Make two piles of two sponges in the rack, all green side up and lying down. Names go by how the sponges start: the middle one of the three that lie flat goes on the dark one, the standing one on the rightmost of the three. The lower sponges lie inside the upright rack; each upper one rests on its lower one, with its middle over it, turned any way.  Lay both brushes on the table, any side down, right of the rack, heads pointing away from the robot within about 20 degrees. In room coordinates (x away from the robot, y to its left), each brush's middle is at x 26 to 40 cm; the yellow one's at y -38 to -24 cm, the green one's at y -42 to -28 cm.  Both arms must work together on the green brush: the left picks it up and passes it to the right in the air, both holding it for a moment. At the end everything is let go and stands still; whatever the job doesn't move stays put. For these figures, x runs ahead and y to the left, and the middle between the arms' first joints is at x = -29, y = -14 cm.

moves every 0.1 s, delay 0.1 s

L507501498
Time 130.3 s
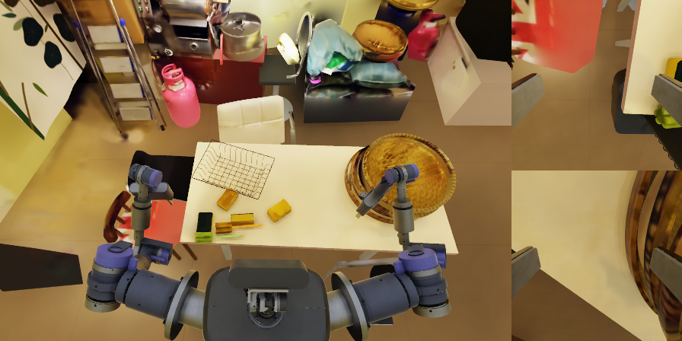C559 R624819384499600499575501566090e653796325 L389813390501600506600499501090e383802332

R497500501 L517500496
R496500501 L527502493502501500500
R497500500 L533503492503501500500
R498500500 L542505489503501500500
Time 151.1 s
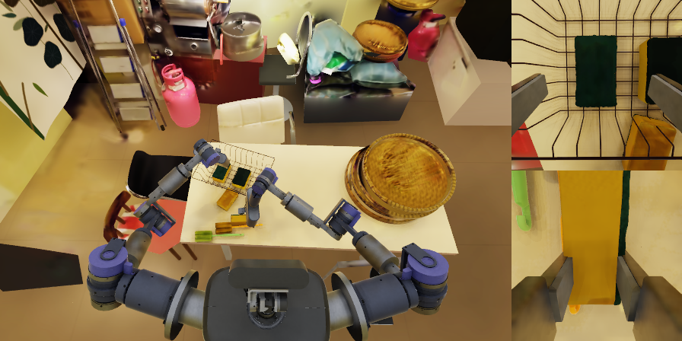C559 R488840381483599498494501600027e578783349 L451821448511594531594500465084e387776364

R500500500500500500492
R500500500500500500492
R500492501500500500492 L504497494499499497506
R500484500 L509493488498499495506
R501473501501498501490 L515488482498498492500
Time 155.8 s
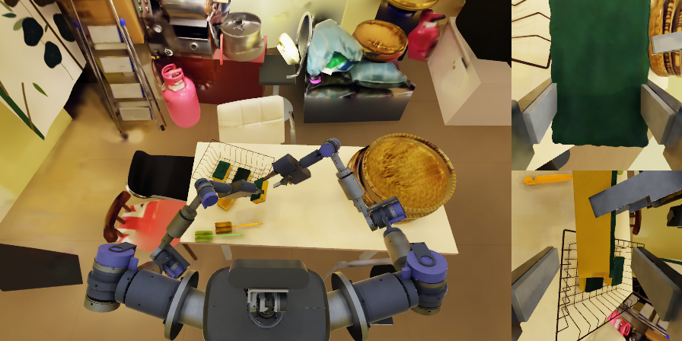C559 R515796408431572493429433520058e617784357 L499809402567571522574434489053e400802332

R480517478490522489500e478513488 L459509538505504516490
R471525472489524487500 L456508542505504518490
R470527471489525487500 L453507543505504519490
R469528470489526487500 L453506543506505519490
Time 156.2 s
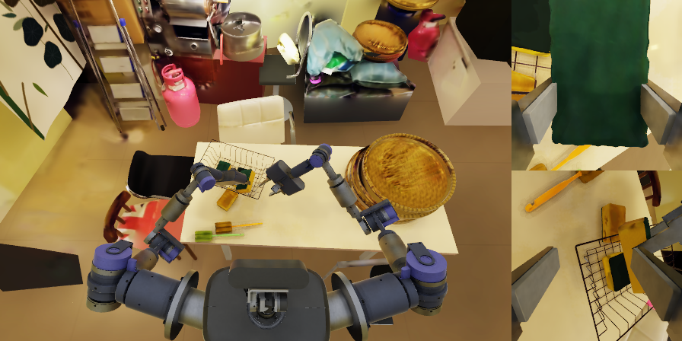C559 R506805399444583503433453558058e607786354 L480813420548584524587456479053e394793346

R469527470488526486500 L454507543506505519490
R468526469488526487500 L456507541505504518490
R466526467488525487500 L458506539505504517490
R469524470489524488500 L464506533505503515490
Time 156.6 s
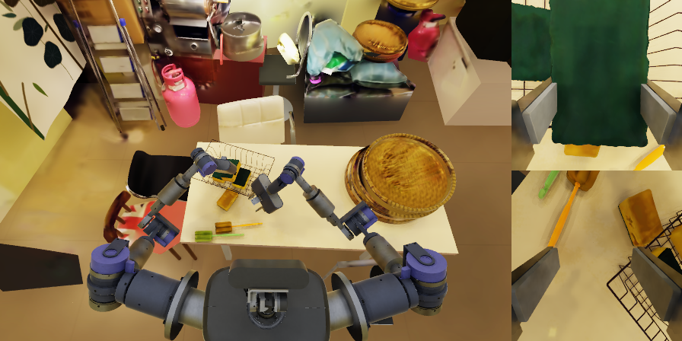C559 R492817386465593505457479588058e588787349 L462817437526593528594483469053e389784357

R472523474490522489500 L471504527504503512490e499489510
R477519478491518490500 L479503520502502508490
R481515481493515492500 L486502514502501506490
R486512486495511494500 L493501507501501503490
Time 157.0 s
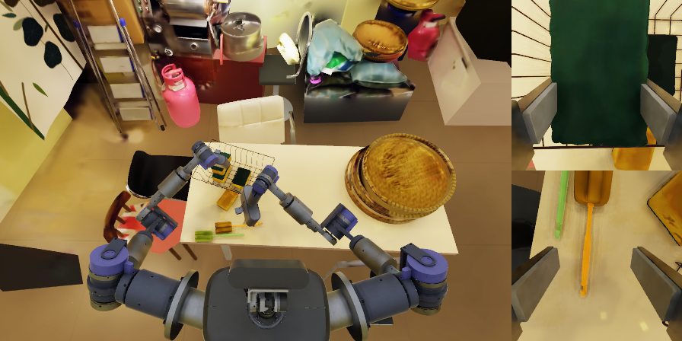C559 R482826376480598500483497598058e571784343 L452819446513594531594498466053e388779362

R490508490496507496500 L498500502
R495503495498504498500
R499500498
hold
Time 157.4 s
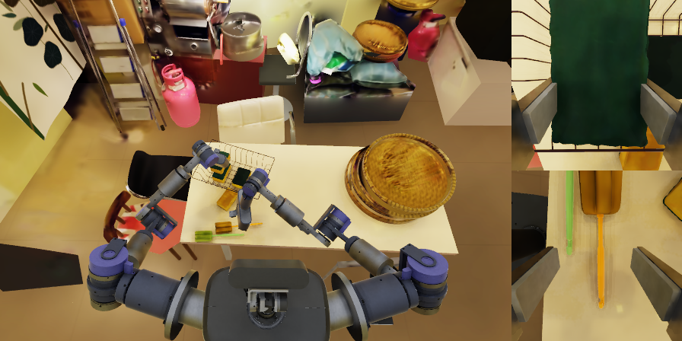C559 R479828373483599498489501599058e566782341 L451819447513594532594499466053e388779362

hold
R498507501500500500478 L499507501502500500490
R496514502500499500478 L498513502503500499490
R495523502500499500493 L498522502502500499490
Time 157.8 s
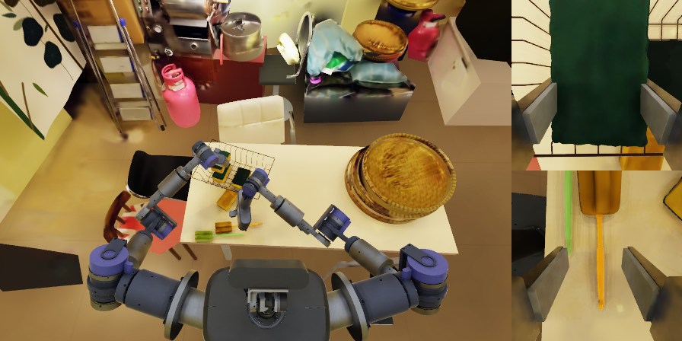C559 R479830374483599497489501599038e565782341 L451821448514593534594499465053e387780361

R494529502 L498529502502499499490
R494530501 L499530501
R495530499 L499530499
R496523499e503501501 L500523499
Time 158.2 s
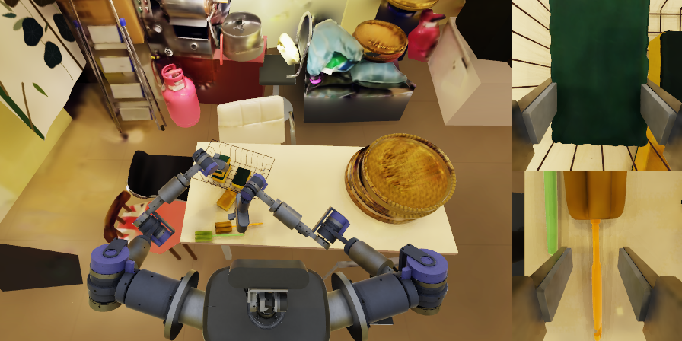C559 R476843375483599497489501599037e565783339 L450833448514592536594499466053e386784357

R497516499e503500504 L500516499
R500509500500499500463 L500508500500500500531
R501502500500499500463 L500502500500500500531
R500500500500500500482 L500495498500500500516
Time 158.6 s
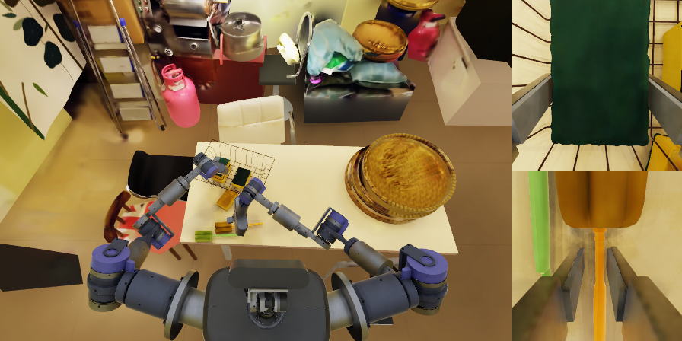C559 R475848374483599497488501599005e565784339 L450837449514592536594499467084e385785355

L499490496
L497485494
L497482492
R500491500 L499481485500501500500
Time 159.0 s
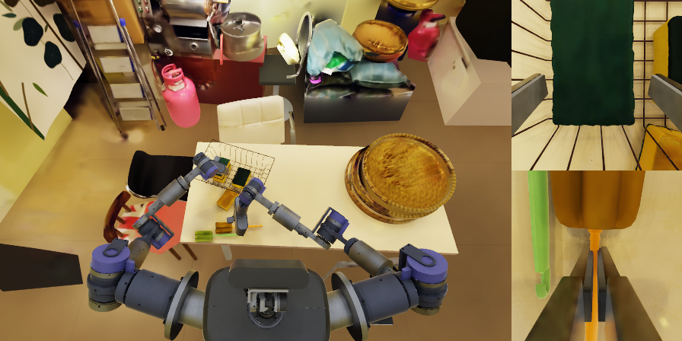C559 R475848374483599497488501599003e566783340 L450832446514592536594499466084e384786355

R500482500e502494510 L500480479499503501500
R504472504500503500498e504493513 L504486469498504501500
R509465510500506500498 L507493462497505501500e501511488
R522466522500516500498 L508497458497506501500e502512487
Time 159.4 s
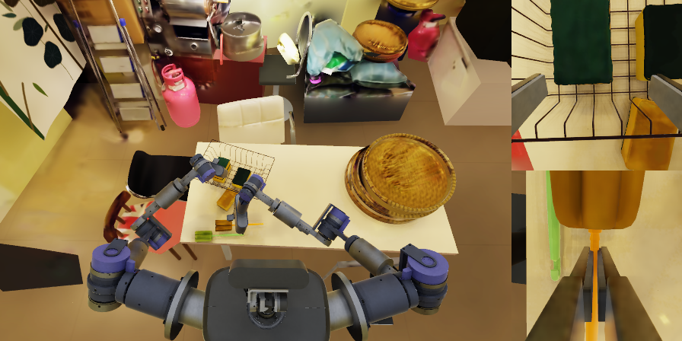C559 R477837375483599497492501600003e568782343 L450825433514593533592500461084e383787353

R533470533500525500498 L508499457496506502500
R539473539500528500498 L508500459496506502500
R542475541501529500498 L509499461497506501500
R544480543501531500498 L507499465497505501500
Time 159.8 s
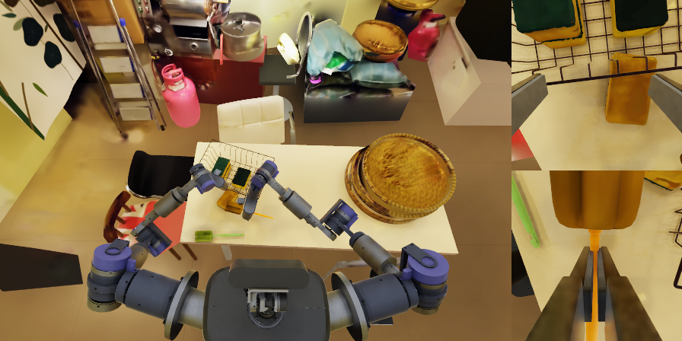C559 R492824391484599505534501594003e575781349 L453824416515595527588500453084e383791348

R545485543500532500498 L506499469497505501500
R546492544500532500498 L506499475498504501500
R546497544500533500498 L505500479499503501500e507507492
R546503544500533500498 L503500485499502501500e507506493
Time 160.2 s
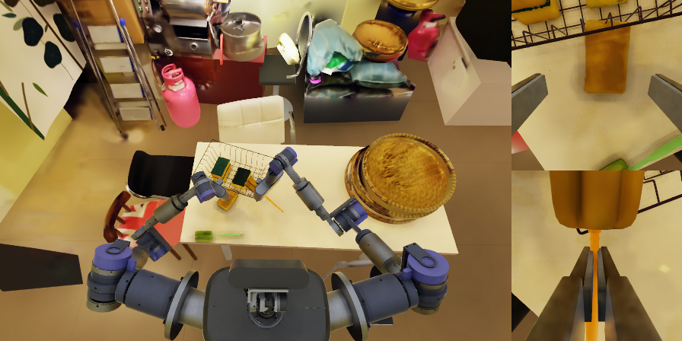C559 R512820410488599512575501566003e582781353 L456824404515596523585500447084e383793345

R546508543500532500498 L503500489
R544513541500531499498e507500502 L502500494
R542515539500530499498e504499502
R534513532500524500498
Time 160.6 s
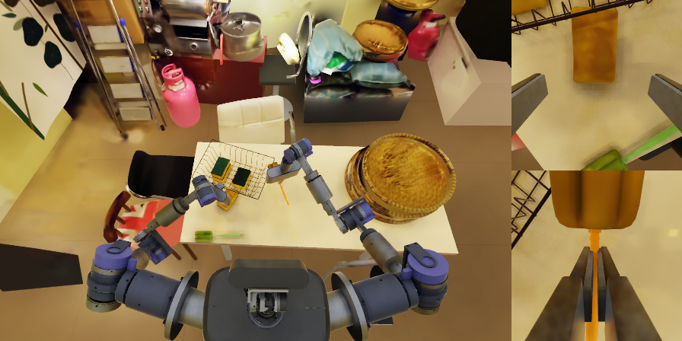C559 R531825427497599516597500523003e587781355 L457824401515596522584500446084e385794344

R528511526500519500498
R521509519500515500498
R514506513500510500498
R507503506500505500498
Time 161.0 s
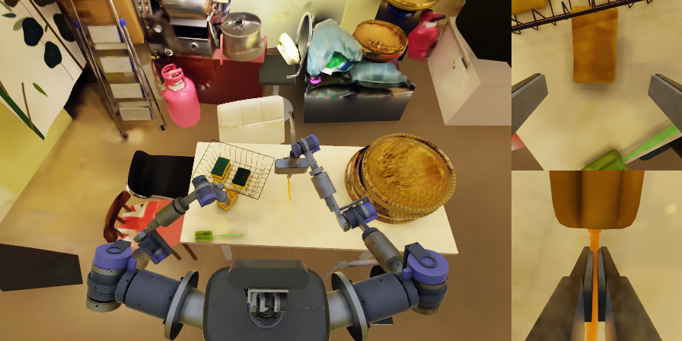C559 R541829436500599516600499500003e589780356 L457824401515596522584500446084e385794344

R502501502
hold
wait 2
R500506500 L500508502
R500513500 L501516503499501500500
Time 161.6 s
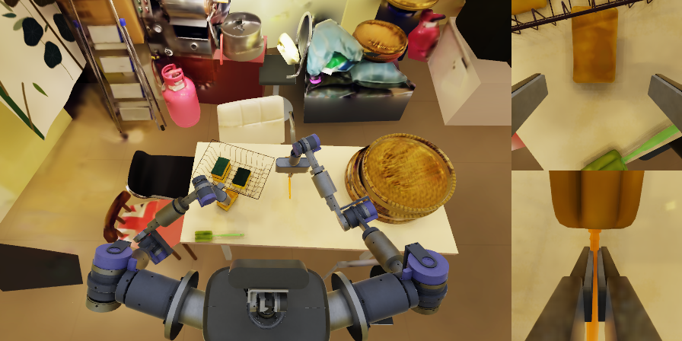C559 R541829437501599517600500499003e589780356 L457825401515596522585499447084e384795343

R500522500 L502528505
R500528501 L502536507
R500528500 L503537508
R500527500499500500498 L504536508
